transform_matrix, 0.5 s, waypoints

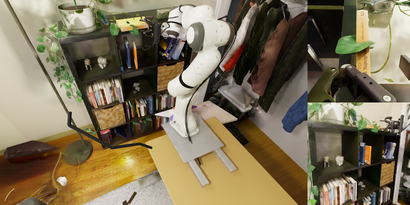R 552 82 762, 71 70 1, -1 -1 100, 69. Camera -646 505 1211, 65 -29 -70, -40 -92 0
matrix: -0.701 -0.010 0.713 0.552 0.713 -0.005 0.701 0.082 -0.003 1.000 0.011 0.762; gripper: 0.069

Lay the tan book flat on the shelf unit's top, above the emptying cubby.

matrix: -0.688 0.001 0.726 0.600 0.726 -0.003 0.688 0.096 0.003 1.000 0.001 0.773
